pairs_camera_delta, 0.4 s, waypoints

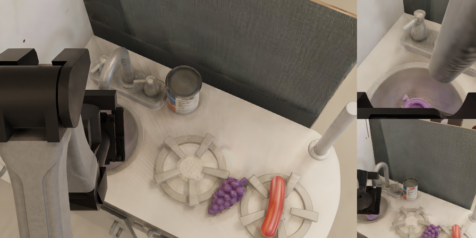R -147 40 948, 0 -42 91, 100 1 0, 47. Camera 883, 0 -37 -93

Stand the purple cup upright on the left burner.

position x=+1 y=+4 z=-72 rotation rx=-0.4 ry=+0.1 rz=+0.1 grip=-6
